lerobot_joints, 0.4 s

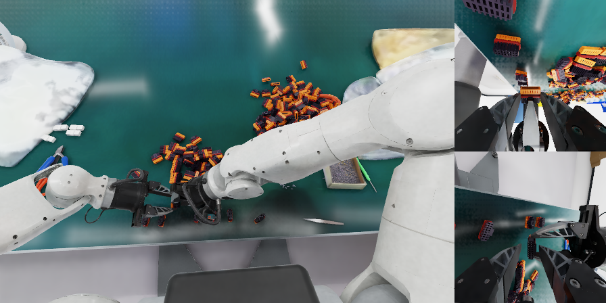R joints -147 76 133 -120 12 -3 1, 280 135 86, -1 67 -74, 0 74 67, 31. L joints 122 12 -92 -116 127 10 48, 274 154 86, 0 -81 -59, 100 0 0, 32. Camera 85 10 713, 48 -3 -88, -6 -100 0
{"right_j1.pos": -147.5, "right_j2.pos": 75.9, "right_j3.pos": 133.5, "right_j4.pos": -119.7, "right_j5.pos": 11.6, "right_j6.pos": -2.8, "right_j7.pos": 1.2, "right_grip.pos": 39, "left_j1.pos": 121.7, "left_j2.pos": 12.0, "left_j3.pos": -91.9, "left_j4.pos": -116.1, "left_j5.pos": 126.7, "left_j6.pos": 10.0, "left_j7.pos": 47.8, "left_grip.pos": 40}

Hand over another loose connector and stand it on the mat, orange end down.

{"right_j1.pos": -147.3, "right_j2.pos": 75.9, "right_j3.pos": 133.6, "right_j4.pos": -119.8, "right_j5.pos": 11.7, "right_j6.pos": -2.8, "right_j7.pos": 1.0, "right_grip.pos": 9, "left_j1.pos": 121.7, "left_j2.pos": 12.1, "left_j3.pos": -91.9, "left_j4.pos": -116.2, "left_j5.pos": 126.6, "left_j6.pos": 9.9, "left_j7.pos": 47.7, "left_grip.pos": 28}
